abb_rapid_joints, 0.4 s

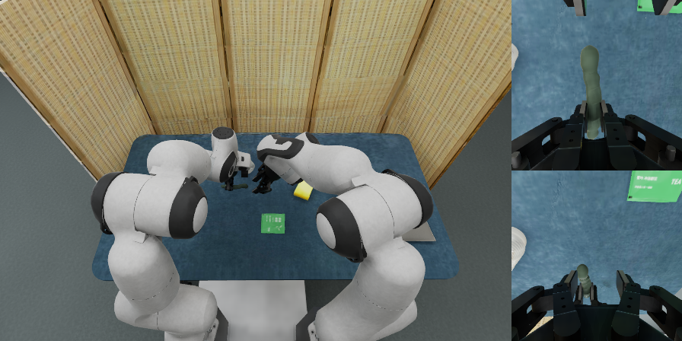R joints 21 11 2 -130 55 139 22, 484 45 149, -4 57 -82, -100 -4 2, 47. L joints -5 10 -6 -136 3 145 29, 500 155 110, 0 1 -100, -100 -5 0, 14. Camera -114 12 1111, 57 3 -82, 5 -100 -1
T_ROB_R: MoveAbsJ [20.7,11.2,2.2,-130.0,55.4,139.4,22.2], vmax, fine, tool0;
T_ROB_R: g_MoveTo 46.7;
T_ROB_L: MoveAbsJ [-4.9,9.5,-5.9,-135.7,2.8,145.0,29.3], vmax, fine, tool0;
T_ROB_L: g_MoveTo 13.7;

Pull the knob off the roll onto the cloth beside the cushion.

T_ROB_R: MoveAbsJ [20.8,13.4,2.9,-128.4,57.7,140.7,20.0], vmax, fine, tool0;
T_ROB_R: g_MoveTo 47.0;
T_ROB_L: MoveAbsJ [-4.2,7.2,-6.6,-137.7,1.3,144.8,30.8], vmax, fine, tool0;
T_ROB_L: g_MoveTo 0.1;
